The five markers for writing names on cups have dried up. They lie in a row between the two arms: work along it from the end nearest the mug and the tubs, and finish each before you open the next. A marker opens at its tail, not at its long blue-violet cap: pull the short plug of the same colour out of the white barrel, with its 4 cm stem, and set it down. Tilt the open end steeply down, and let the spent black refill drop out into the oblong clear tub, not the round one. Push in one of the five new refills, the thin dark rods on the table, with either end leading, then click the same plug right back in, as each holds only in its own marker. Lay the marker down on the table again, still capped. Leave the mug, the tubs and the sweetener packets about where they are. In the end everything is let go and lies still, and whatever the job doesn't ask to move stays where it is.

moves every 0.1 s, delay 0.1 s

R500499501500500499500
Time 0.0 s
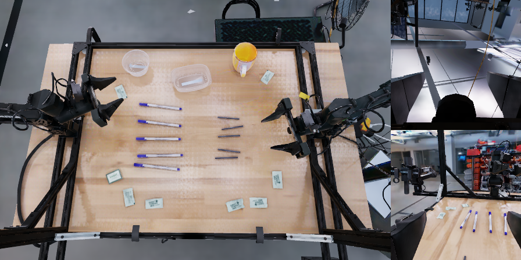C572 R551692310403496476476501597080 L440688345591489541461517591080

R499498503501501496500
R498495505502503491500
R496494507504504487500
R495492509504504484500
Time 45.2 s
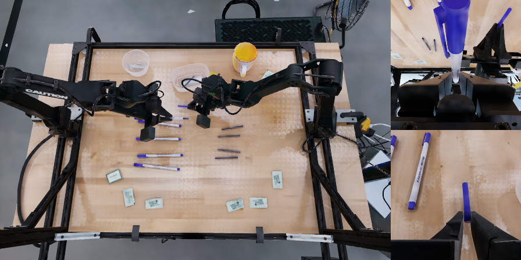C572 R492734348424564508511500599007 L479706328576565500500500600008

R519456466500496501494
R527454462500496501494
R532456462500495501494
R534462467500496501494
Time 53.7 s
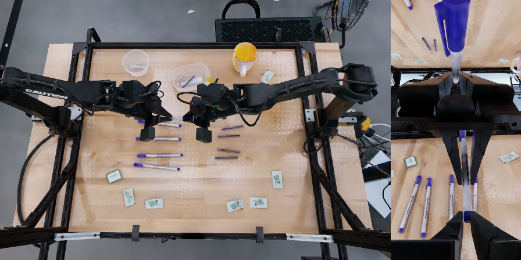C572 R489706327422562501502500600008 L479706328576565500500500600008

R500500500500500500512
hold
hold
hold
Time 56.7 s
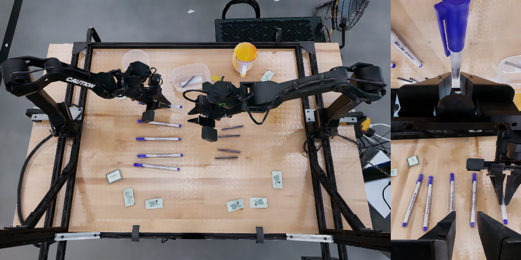C572 R493704327422562501501500600020 L473736352576565492510501600008

L499502500
hold
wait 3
L500505500
L500508500
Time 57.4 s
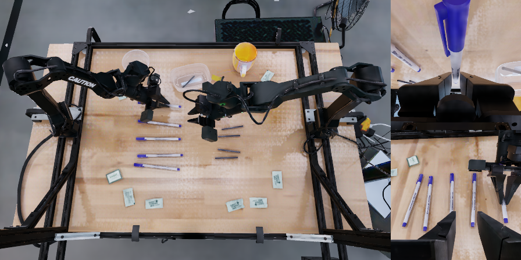C572 R493704327422562501501500600020 L473737352576565492510501600008

L499510500
L499510500
L499509500
L500506500
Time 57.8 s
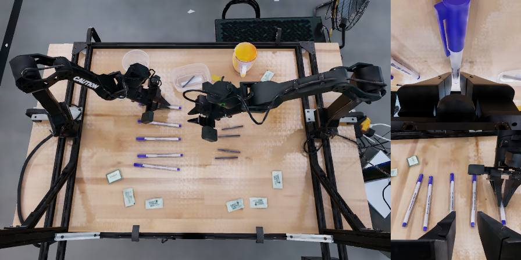C572 R493704327422562501501500600020 L473741352576565492510501600008

L500505500
L500503500
hold
hold
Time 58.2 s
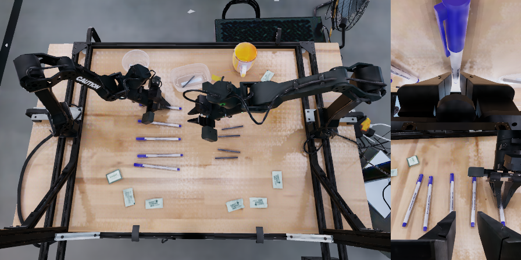C572 R493704327422562501501500600020 L473741352576565492510501600008

L499501499
L499501500499500500517
L499501500499500500517
L500500500500500500514
hold
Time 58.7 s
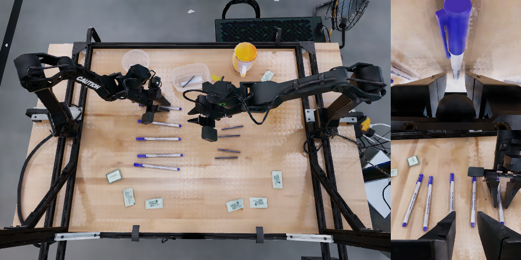C572 R493704327422562501501500600020 L473742352576565491510501599023

hold
hold
hold
L500494501
L500487500
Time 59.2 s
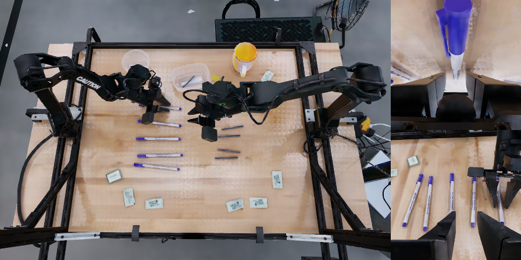C572 R493704327422562501501500600020 L473741352576565492510501599023

L500485500
L499486500
L500491500
L500497500
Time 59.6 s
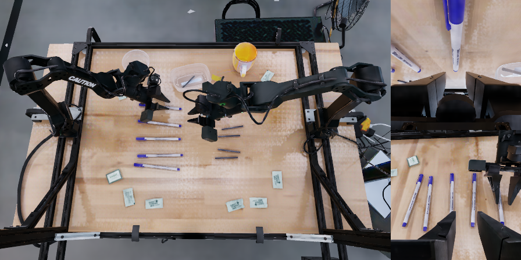C572 R493704327422562501501500600020 L473736352575565492510501599023

hold
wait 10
R496507501
R488525505500503499500
R481548509499505498500
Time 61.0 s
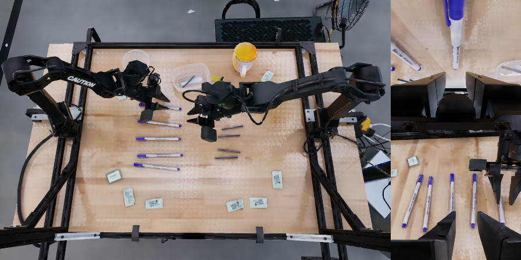C572 R491707327422562501501500600020 L473736352576565492510501599023

R479564512500506498500
R483569513500506498500
R489560512500505499500
R495539508500504499500
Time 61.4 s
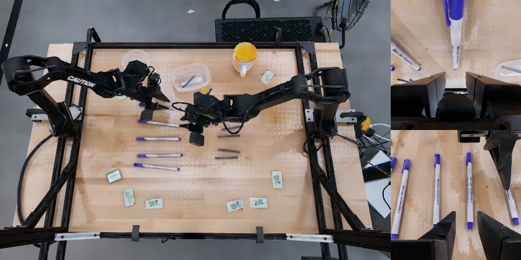C572 R484733332424564507509500600020 L473736352576565492510501599023

R499516504
R500504501
hold
hold
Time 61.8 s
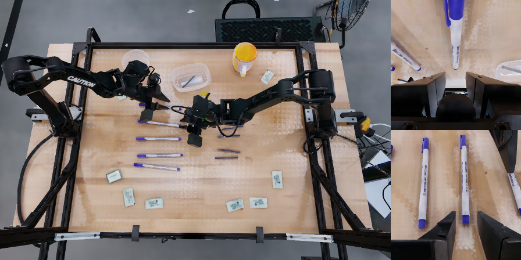C572 R484737333424565509511500599020 L473736352576565492510501599023

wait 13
L501501488
L502502464
L501502445
L498502454
L498499479
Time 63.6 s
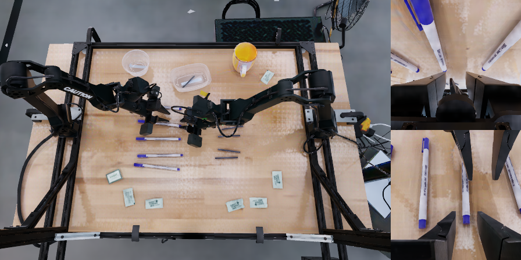C572 R484737333424565509511500599020 L474737337575565491511501599023

L499499496
hold
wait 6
R500502501 L502502501
R500504500 L503504501
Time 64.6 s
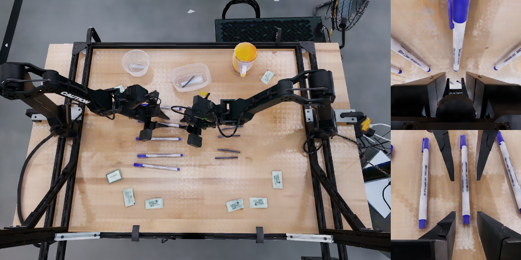C572 R484737333424565509512500599020 L473737334575565492510501599023

R500505500 L503505500
R500506500 L503505499
R500505501 L503504500
R500504501 L503503501
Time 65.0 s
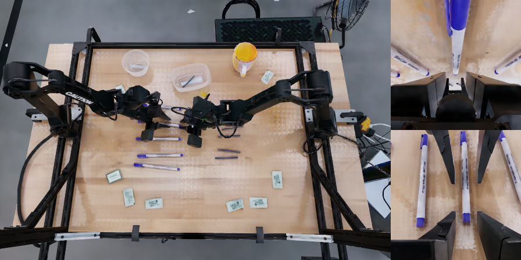C572 R484739333424565509512500599020 L475739334575565492510501599023

R500504500 L501504500
R500504500 L501504500
R500504500 L500504500
R500504500 L499505500
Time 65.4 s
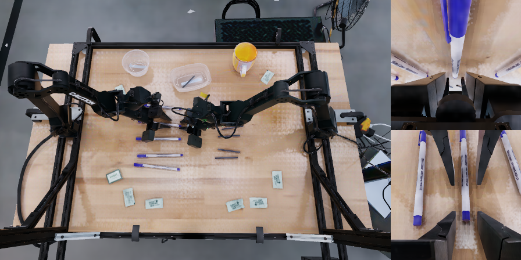C572 R484741333424565509512500599020 L475740334575565492510500599023

R500504500 L500505500
R500504500 L500505500
R500504500 L501505500
R500504501 L500505500
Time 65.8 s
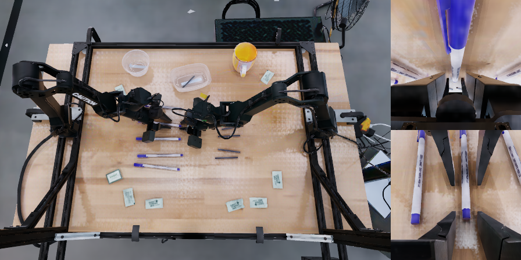C572 R484742333424565509512500599020 L475742335576565492510500599023

R500504501 L500504500
R501503500 L499503500
R501502499 L498503499
R501503500 L499502499
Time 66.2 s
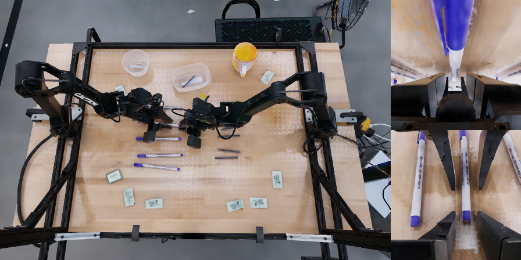C572 R483742333424564509512500599020 L476742335577564492510500599023

R501502500 L498503500
R501502501 L499502500
R501502500 L498502500
L499502499
L498502500
L499502500
L499502500
hold
hold
hold
L499502500
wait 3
L498502500
hold
L499502499
L499502499
hold
hold
R501501500
L499500499
R501501500500500500480 L499500499499500501476
R501501500500500500480 L499501500499500501476
R501501500500500500490 L501499500500500500487
